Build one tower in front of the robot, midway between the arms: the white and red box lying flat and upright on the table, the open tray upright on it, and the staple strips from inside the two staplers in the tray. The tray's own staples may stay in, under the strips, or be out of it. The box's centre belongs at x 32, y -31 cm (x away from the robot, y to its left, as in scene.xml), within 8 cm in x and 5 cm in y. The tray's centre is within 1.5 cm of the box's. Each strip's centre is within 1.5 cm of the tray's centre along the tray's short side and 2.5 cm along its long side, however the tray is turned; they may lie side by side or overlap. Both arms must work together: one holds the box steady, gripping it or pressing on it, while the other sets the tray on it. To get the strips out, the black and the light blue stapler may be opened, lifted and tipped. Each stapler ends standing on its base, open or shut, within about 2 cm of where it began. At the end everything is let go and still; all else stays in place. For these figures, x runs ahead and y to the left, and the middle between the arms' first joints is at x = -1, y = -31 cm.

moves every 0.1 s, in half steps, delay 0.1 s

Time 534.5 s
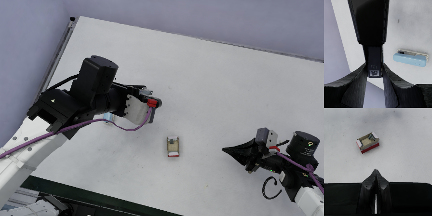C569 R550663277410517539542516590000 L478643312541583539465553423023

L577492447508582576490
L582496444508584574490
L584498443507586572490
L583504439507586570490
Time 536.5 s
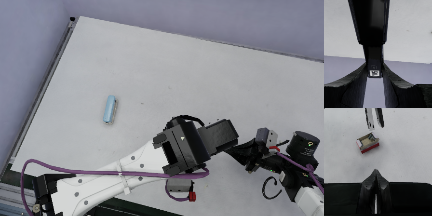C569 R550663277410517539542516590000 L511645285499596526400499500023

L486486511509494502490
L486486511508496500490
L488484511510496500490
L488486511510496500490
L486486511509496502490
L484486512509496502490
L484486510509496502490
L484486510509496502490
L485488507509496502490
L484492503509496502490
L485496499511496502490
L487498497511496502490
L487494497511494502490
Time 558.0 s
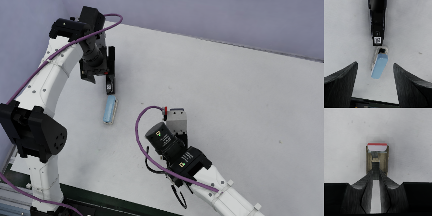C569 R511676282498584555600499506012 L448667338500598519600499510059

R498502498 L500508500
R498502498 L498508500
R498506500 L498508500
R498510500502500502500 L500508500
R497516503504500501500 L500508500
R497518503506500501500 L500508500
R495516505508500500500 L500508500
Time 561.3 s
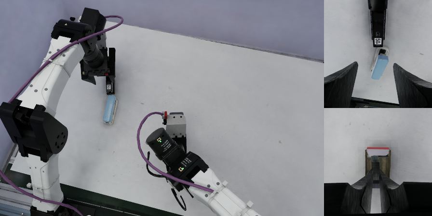C569 R511682282497580560600499505012 L448668338499598517600499510059

R502504500 L500496502
R502504500 L500496502
R502504500 L500496502
R502504500 L500496502
R502504500 L500496502
R502504500 L500496502
R502504500498500500514 L500496502
R502504500498500500506 L500496502
L500496502
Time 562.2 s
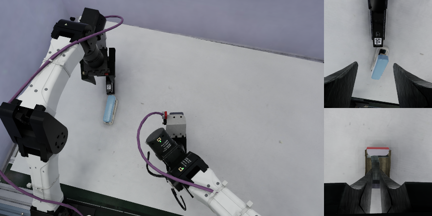C569 R511682282498580559600499505022 L448668338499598517600499510059

R500500500500500500495 L500496502
L500496502
L500496502
L500496502
L500496502
L500496502
R500486500 L500496502
R500472500 L500496502
R501454496 L500496502
R502436489 L500496502
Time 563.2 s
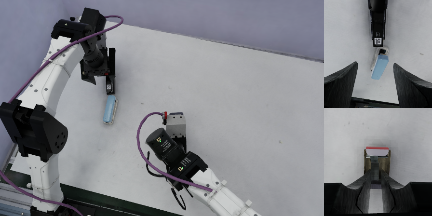C569 R511683282499581558600498505018 L448668338499598517600499510059

R499422484 L500496502
R495412477503500505500 L500496502
R495416475506500507500 L500496502
R495424477506502507500 L500496502
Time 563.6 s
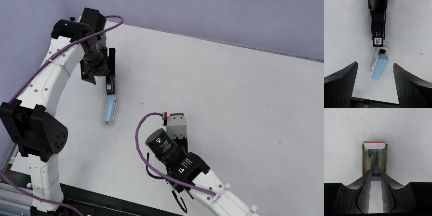C569 R512677279499582557600497507018 L448668338499598517600499510059

R497440486505502505500
R496454493505504505500
R496458499505504505500
R494458501506502507500
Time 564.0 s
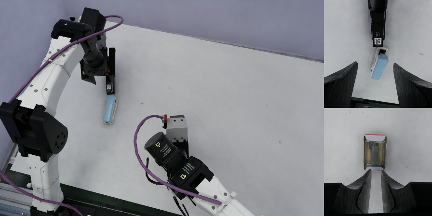C569 R512675277499582557600496506018 L448668338499598518600499510059

R493458504506502507500
R493458504506502507500
R493458504506502507500
R493458504506502507500
R493458504506502507500
R493458504506502507500
R493460504506502507500
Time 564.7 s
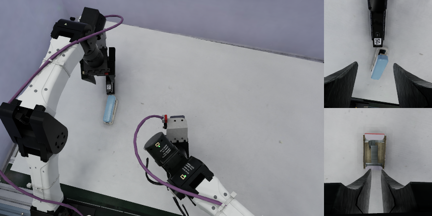C569 R512674277499582557600496506018 L448668339499598518600499510059

R495468503506502507500
R496486501
hold
R500504498
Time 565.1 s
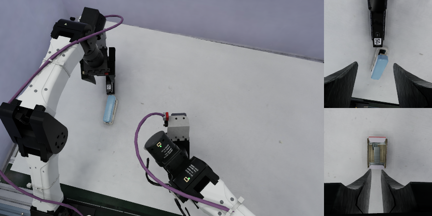C569 R511670277497580559600500505018 L448668339499598518600499510059

R500504498
R500504498
R500504498
R500504498
R500504498
R500504500
R502504500
R502504500
R502504500
R502504500
R524502499490482508540
R549498498481466518540
R579494495479440535540
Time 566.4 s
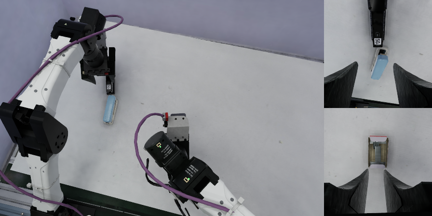C569 R513669277493582557600502509055 L448668339499598518600499510059

R597490496482422551525
R590488489505404562520
R570486485525392570510
R554482482552390573500
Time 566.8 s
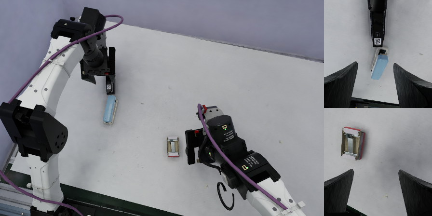C569 R535669278462581546592526531079 L448668339499598518600499510059

R547472488575394574500
R537464492592406568500
R531456493604418564500
R517454492597432553500
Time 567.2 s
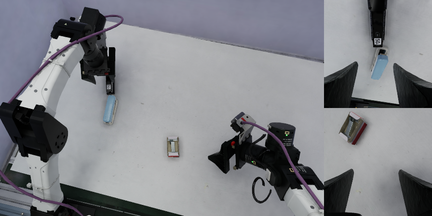C569 R548669278427551546567535566079 L448668339499598518600499510059

R510458492587442545500
R497470488560456534500
R491482486540468524500
R486490483522476518500
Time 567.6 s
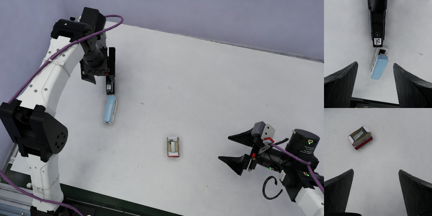C569 R551664279414526544549518585079 L448668339499598518600499510059

R486496481514482516500
R490502482507486515500
R490504482503488514500
R492506481501490514500
